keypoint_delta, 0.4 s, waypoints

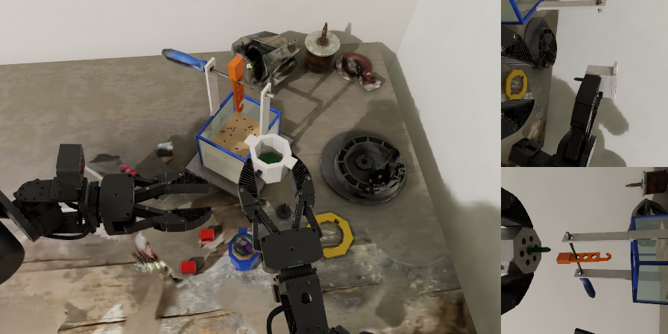R 29 518 308, -19 -17 97, -98 1 -19, 52. L -77 589 282, 98 14 12, 14 -9 -99, 40. Camera 777, 0 86 50, 100 0 0

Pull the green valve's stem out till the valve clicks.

R500500500460500492540499508 L461443463476587522454584526
